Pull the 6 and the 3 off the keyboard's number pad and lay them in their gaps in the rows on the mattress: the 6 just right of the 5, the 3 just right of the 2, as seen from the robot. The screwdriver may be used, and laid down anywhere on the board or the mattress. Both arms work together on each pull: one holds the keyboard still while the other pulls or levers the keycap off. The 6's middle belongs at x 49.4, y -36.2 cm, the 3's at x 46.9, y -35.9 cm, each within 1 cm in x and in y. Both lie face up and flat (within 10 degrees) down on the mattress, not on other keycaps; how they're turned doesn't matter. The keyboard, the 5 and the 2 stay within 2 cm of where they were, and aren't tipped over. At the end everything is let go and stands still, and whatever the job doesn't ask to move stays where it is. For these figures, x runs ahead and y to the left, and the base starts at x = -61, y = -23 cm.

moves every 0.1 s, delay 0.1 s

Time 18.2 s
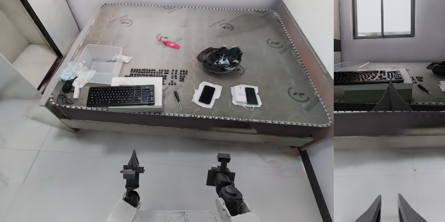C558 R555689296507574567599500490020e571635154 L460686316500464593600502501000e436644179 E500558

L509504497
L504502499e506504496
L495500502e510505495
L493501501
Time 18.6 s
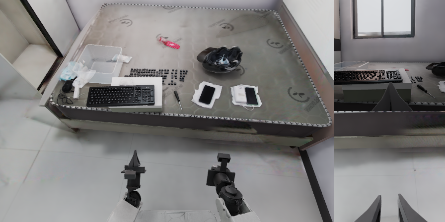C558 R555689296507574567599500490020e571635154 L462686316499464593600501501000e437644179 E500558

L505504498
L503502500e506504496
L495499503e511505495
L494501501
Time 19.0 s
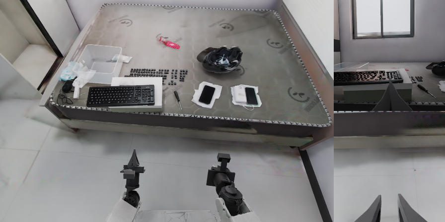C558 R555689296507574567599500489020e571635154 L458685317498463593600502503000e436644179 E500558

L509505497
L504503499e507504496
L495500502e511505494
L493499503e512505494
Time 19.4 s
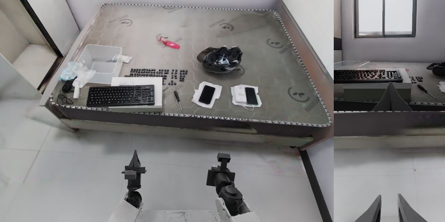C558 R555689296507574567599500489020e571635154 L462686316499464593600500502000e436644180 E500558

Le512505494
L502503497
L508505496 B504503501
Le505502498 B509505502
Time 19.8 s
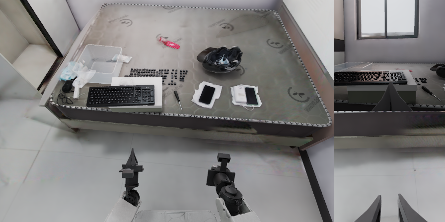C558 R555689296507574567599500490020e571635155 L464687315499465594600499500000e436644180 E500558

L492499503e508503497 B513507503
L494499503e509503497 B516509503
L503503498 B517510502
L509505496 B517510502
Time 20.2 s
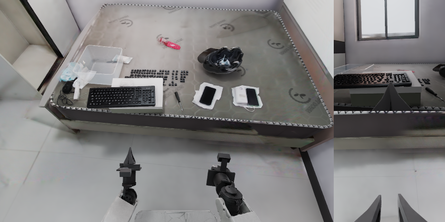C557 R559690295507574567600500491020e576637153 L463687315497463593600501504000e441645178 E500558

L502502500e507502497 B517510503
L494499503e510503497 B518510503
L493501501 B518510503
L507504497 B518511504
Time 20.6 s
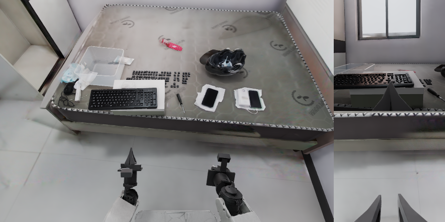C558 R554689296507574567599500490020e570636154 L458686316496464593600500504000e436644179 E500558

L505502499e507503497 B518511503
L496500502e512503496 B517511503
L495501502e510503496 B517510503
L503503498 B517510503
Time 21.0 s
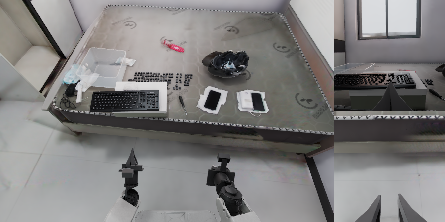C558 R555690296508574567599500488020e568637154 L459686318499463593600501501000e434645182 E500558

L506504497 B517510503
Le507502497 B518510503
L494500503e510503496 B518510503
L495499503e512504496 B518510503
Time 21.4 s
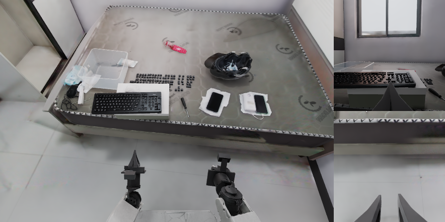C558 R553688298508574567599500489020e568635156 L460686318501464593600501500000e432643182 E500558

L501503498 B518510503
L511505495 B518510504
L501502500e507503497 B517510503
L492499504e511503496 B517511503
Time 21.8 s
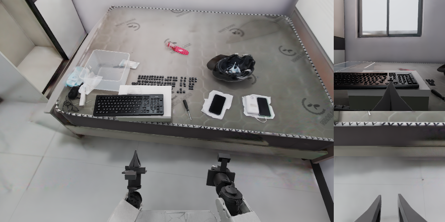C558 R557688296509574567599500487020e570635153 L466686317502464593600500498000e435643182 E500558

L494501502 B517511503
L507504497 B518511503
L504502499e506502497 B518510503
L496500502e511503495 B518510503
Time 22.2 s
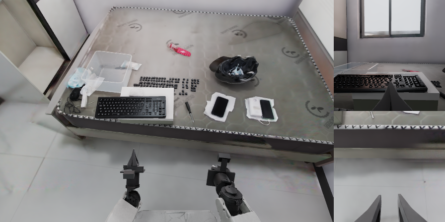C559 R556691293508574567599500489020e571638151 L463689313500464593600500500000e436646177 E500558

L494501501 B518510503
L505503498 B518510504
L505502499e506502497 B517510503
Le508503497 B517510503
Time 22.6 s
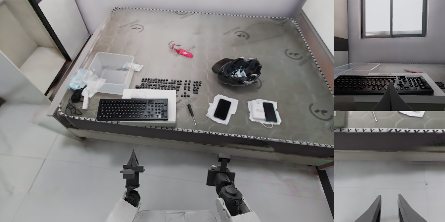C558 R555690297508574567599500488020e569637154 L463688318502464593600501499000e434645182 E500558

L496501501 B517511503
L501503498 B518511503
L504502499e506502498 B518511504
L497500502e509503497 B518510503
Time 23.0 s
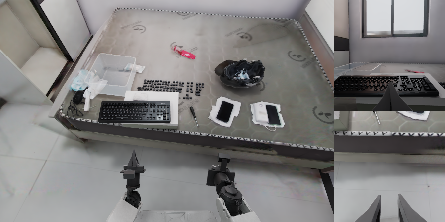C558 R556693296508574567599500489020e571640154 L464691316501464593600501499000e436648181 E500558

L494501502 B518510503
L504504498 B518510503
L505502499e507502497 B517510503
L496500502e511503496 B517510503
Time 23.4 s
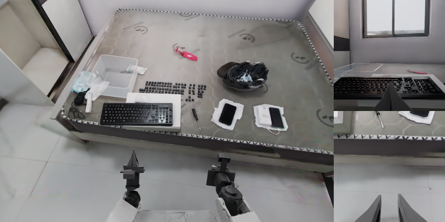C558 R559691295508574567599500489020e575638153 L467689315500464593600501500000e439646179 E500558

L494501501 B517510503
L506504498 B518510504
L504502499e506502497 B518510503
L495500502e510503496 B518510503
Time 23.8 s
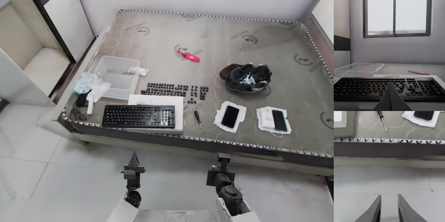C558 R559690299508574567599500489020e574637157 L467688319500464593600500500000e439646183 E500558

L494501501 B518511503
L506504498 B518511503
L504503499e507502497 B517511503
L496500502e511503496 B517510503
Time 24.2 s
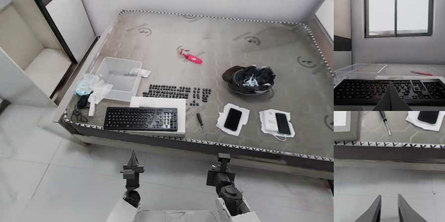C558 R559688296507574567599500489020e575635154 L467686315500464593600501500000e439643180 E500558

L494500501 B517510503
L505504498 B518510504
L505503499e506502497 B518510503
L496500502e510503496 B518510503
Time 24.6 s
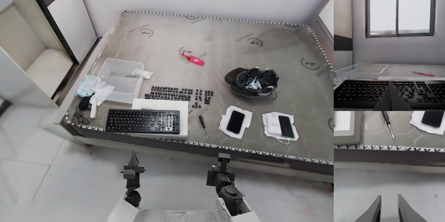C558 R556690296507574567600500490020e573636154 L464688314499464593600500501000e437645178 E500558

L493501501 B518510503
L505503498 B518510503
L505502499e507502497 B518510503
L497500502e512503496 B517511503
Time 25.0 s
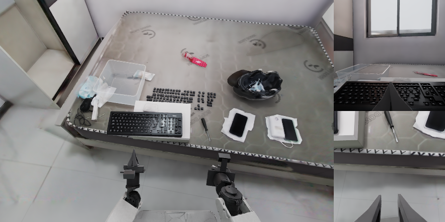C557 R556688297507574567599500490020e572635156 L463686317500464593600500500000e436643181 E500558

L494502501 B517511503
L505503498 B517511503
L504502499e507502497 B518510503
L497501501e511503495 B518510503
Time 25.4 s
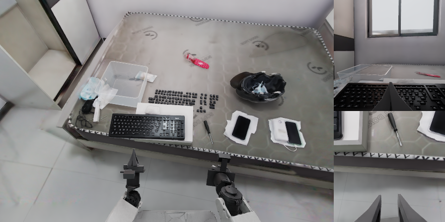C558 R554688292507574567599500489020e570635150 L462686312501464593600501499000e434643176 E500558

L494501501 B518510503
L505503498 B518510504
L504502499e507502497 B518510503
L496500502e510503496 B518510503
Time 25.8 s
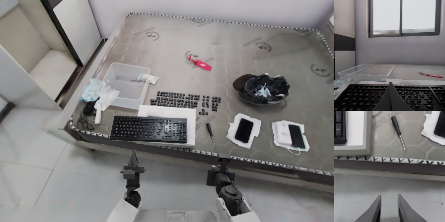C558 R558691300508574567599500489020e573638157 L466689320500464593600500500000e438646185 E500558

L495500502e511503496 B518510503
L500503499 B518510503
L509505496 B517510503
L502502500e507502497 B517510503
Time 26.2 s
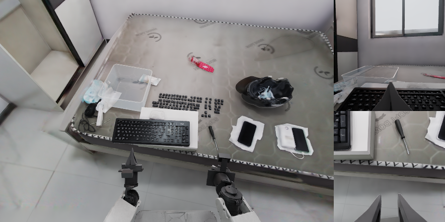C558 R557687299508574567599500489020e571634156 L464685319499464593600500501000e436642184 E500558

L495499503e511503496 B517510504
L494501501 B518511504
L505504498 B518511503
L504503499e506502497 B518511503
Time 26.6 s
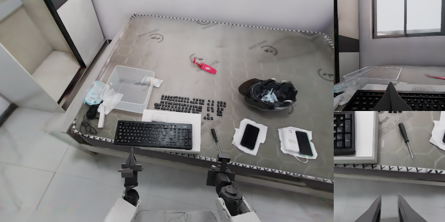C558 R556689297509574567599500488020e569636155 L464687318500464593600500499000e435644183 E500558

L496500502e511503496 B518510503
L493501501 B518510503
L505503498 B518510503
L505502499e507502497 B517510503
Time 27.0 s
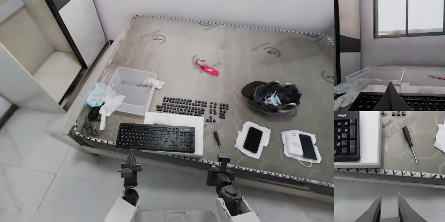C558 R554690297508574567599500489020e569637155 L460687318499464593600500501000e434645182 E500558

L497500501e512503495 B517510503
L494501501 B517510503
L505504498 B518510504
L504502499e506502497 B518510503
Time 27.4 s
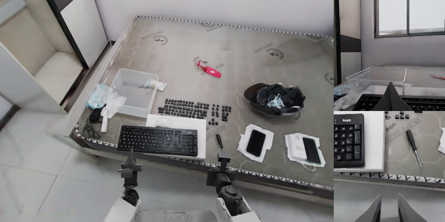C558 R553689297508574567599500488020e568636155 L460687318499464593600500501000e433644182 E500558

L496500502e511503496 B518510503
L493501501 B518510503
L506504498 B518510503
L504502499 B518510503
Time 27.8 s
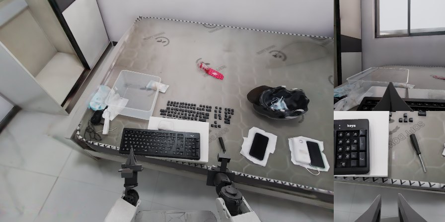C557 R553687296508574567599500488020e567634154 L459684317499464593600500501000e433642181 E500558

Le507502497 B518510503
L494500503e510503496 B517511503
L498501502e513503496 B517511504
L503503498 B517511504
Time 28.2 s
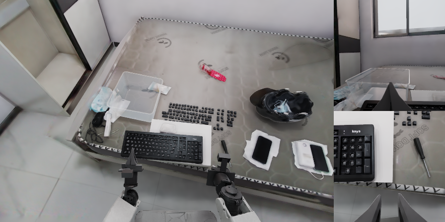C558 R556687297508574567599500489020e571634155 L461683319500463593600502501000e436642182 E500558

L510505495 B518510503
Le507502497 B518510503
L492500503e510503496 B518510503
L494500503e511503496 B518510503
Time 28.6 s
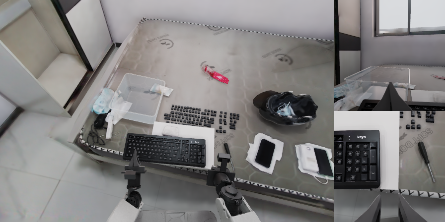C557 R554689300507574567599500490020e570636158 L460686320500463593600502501000e434644183 E500558

L502503498 B518510503
L511505495 B518510503
Le508503497 B518510503
L492499503e511503496 B517510503
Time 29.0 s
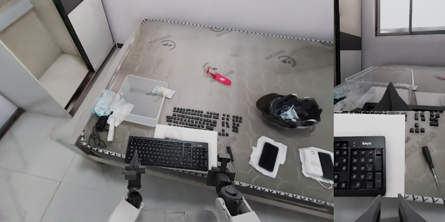C558 R558691296508574567599500489020e573637154 L467689315500465594600499500000e438646180 E500558

L493499503e512503496 B518510503
L502502500e513503495 B517510503
L504504498 B518510503
L506504497 B518510503
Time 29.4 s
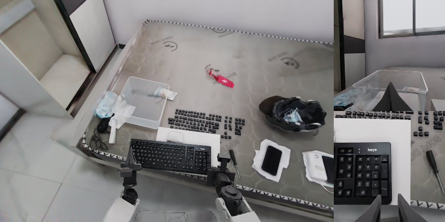C558 R556688294507574567599500490020e572635152 L462685314498464593600500503000e437643178 E500558

Le508502497 B518510503
L491499503e511503496 B518510503
L496500502e512503496 B518510504
L503503498 B518510504
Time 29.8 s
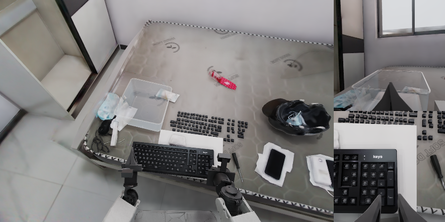C558 R551693299507574567599500489020e567640157 L453689321498463593600502503000e431648184 E500558

L512506495 B517510503
Le507502497 B513508502
L491499504e510503496 B509506501
L494500503e511503496 B505504501
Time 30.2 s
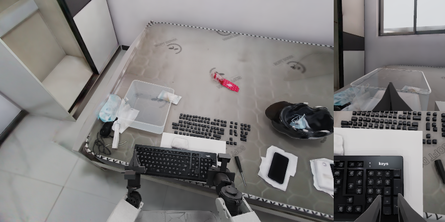C558 R553691295508574567599500488020e567637153 L460688317501464593600501499000e432646181 E500558

L503503498
L512506495
Le507502497
L491499503e510503496
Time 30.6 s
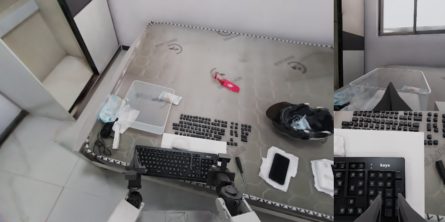C558 R555688297507574567600500490020e572635155 L465686316499465593600499501000e437643180 E500558

L493499503e511503496
L502503499
L512506495
Le508502496
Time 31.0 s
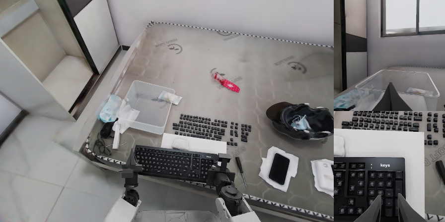C558 R555688297507574567600500490020e572635155 L463685316498464593600500502000e436643181 E500558

L492499504e511503496
L493499503e511503496
L502501500e513503495
L505504497
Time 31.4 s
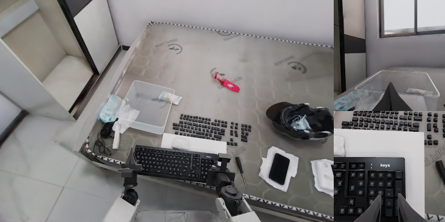C558 R555688297507574567600500490020e572635155 L459684318498463593600502502000e436643181 E500558

L505505496
Le507502497
L493499503e510503496
L495499503e512503496
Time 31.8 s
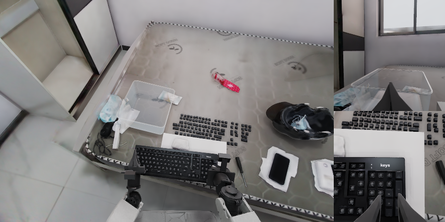C558 R555688297507574567600500490020e572635155 L461685317500463593600502501000e436643180 E500558

L502503498
L511506495
L501502500e507502497
L492499504e510503496
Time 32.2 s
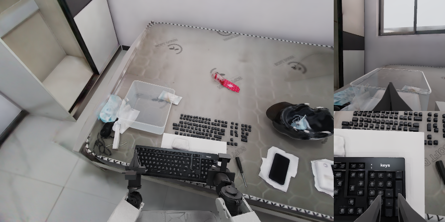C558 R555688297507574567600500490020e572635155 L464686316499464593600500501000e437643180 E500558

R500504500 L502501501497499501500
R500506500499500500500 L523505495492504501500
R500508501498501500500 L532504493488506502500
R500510501497501500500 L532503493485505502500
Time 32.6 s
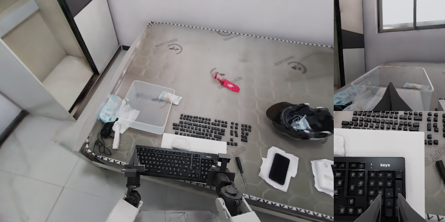C558 R555689297507575566599499490020e572635156 L468686317502473596600503499000e437642178 E500558

R499511501497500501500e503506507 L532503493484505503500
R499510503497500501500e506506508 L533502493484506503500
R502511503497500499500 L535504492484506503500
R501511502497500500500 L534505493485506503500
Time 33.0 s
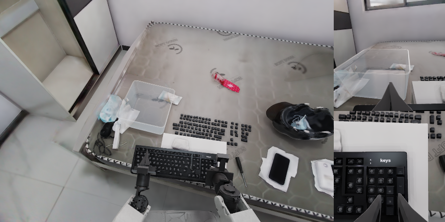C558 R555693297507578563599499489020e572636158 L482687315510497599599506491000e435640173 E500558

R499511502497500501500 L534508494485506502500
R499511502497500500500 L533509494484505502500
R499511502497500500500 L532510495484505503500
R499510502497501501500e506506509 L533511495484506502500
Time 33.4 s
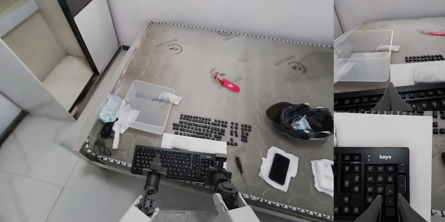C558 R555696297507580560599499490020e572637160 L493691312516517597598508482000e436640171 E500558

R500511502497501501500e508506509 L534514495484506502500
R502510503497500499500 L533514497485505502500
R501511502497499500500 L532513499486505502500
R500507502e504504505 L519507501492503500500e507507509
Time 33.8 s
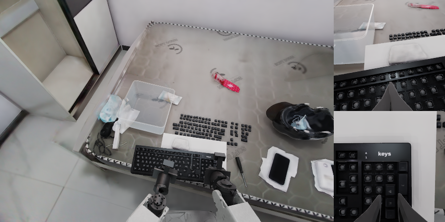C558 R555700298507583556599499489020e573639163 L507698309522543587596507472000e439641173 E500558

R500503501e503503503 L507500503e495504509
R501504501499500499500 L510505501495502500500
R501505501e502503503 L507506501495502501500e494504512
R500504502 L507504502496501501500
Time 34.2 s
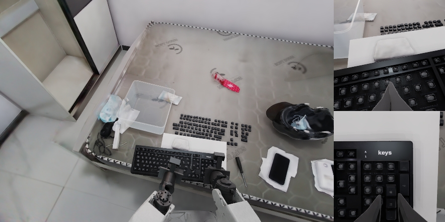C558 R555701298507583555599499488020e574639164 L512700308524549583595505470000e439642176 E500558

R499502502e504503503 L504502502e493503510
R501504501499500500500 L507506500496502501500
R501504500e504503503 L505505501497502501500e494503511
R501505501 L508505502496501500500
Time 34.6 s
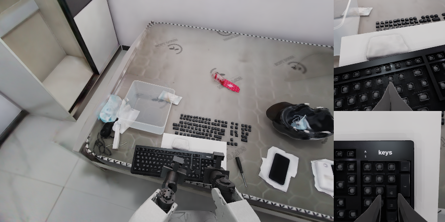C558 R555702298507584554599500488020e575640165 L515700308525553581595504468000e438643180 E500558

R501505501499500500500 L512506500494502500500
R500504501e505503504 L507505501496501500500e499504510
R500503501e507503504 L507503502497501500500
R501504502 L508504501497502500500
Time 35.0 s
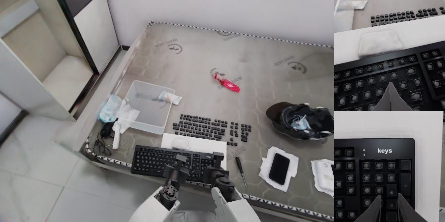C558 R554703298506585553599500489020e576640165 L519701308527557578594503466000e437644183 E500558

R503504501 L504504501497501500500
R501503501499500500500 L505504501497501500500
R500502502e508503504 L504503501e498503507
R500503502e511503505 L505503502498501500500
